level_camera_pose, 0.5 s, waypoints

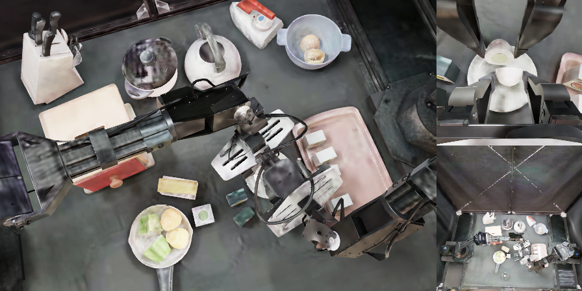R 98 686 125, -33 75 57, 77 -14 62, 35. L 66 669 142, 25 94 -21, 79 -7 61, 35. Camera 709, -2 97 26, 100 2 0
R525671281467575557577486562035 L516667286525594479579493561035

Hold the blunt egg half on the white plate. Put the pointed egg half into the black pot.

R524671281466575557577487563024 L517662287530593480577489562024
